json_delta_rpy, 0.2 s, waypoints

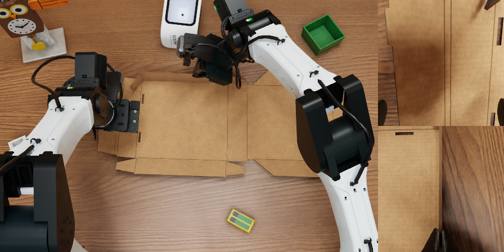R 457 48 45, 1 59 -81, 100 -5 -3, 3. L 355 236 38, 24 -5 -97, -6 -100 3, 89. Camera 35 39 905, 32 3 -95, -1 -100 -4

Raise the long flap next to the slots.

{"right": {"position": {"x": -1.1, "y": -1.9, "z": -5.7}, "rotation": {"roll": -0.7, "pitch": 0.0, "yaw": -0.4}, "grip": 0.00}, "left": {"position": {"x": -11.2, "y": 1.0, "z": -9.5}, "rotation": {"roll": 1.5, "pitch": 1.9, "yaw": 0.7}}}
